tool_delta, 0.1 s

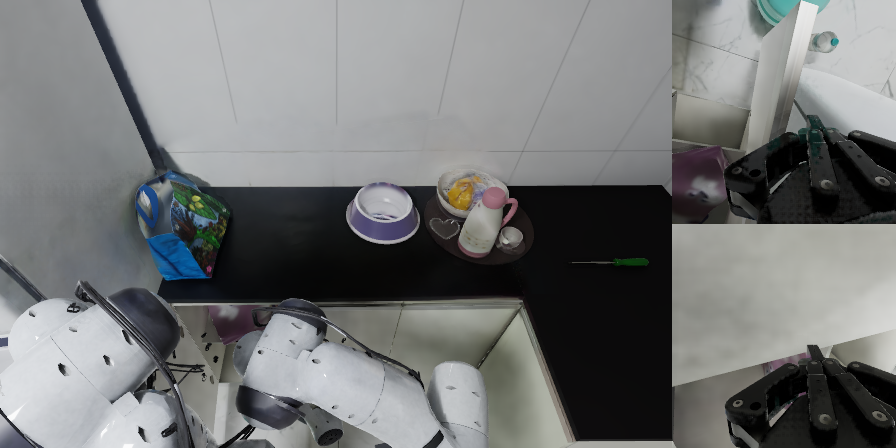R -102 1235 540, -25 46 85, 14 89 -44, 0. L -525 1035 346, -16 99 0, -93 -15 -35, 0. Camera 1389, 0 74 67, 100 0 0

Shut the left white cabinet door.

R511500493500501501501 L500500504500500500500
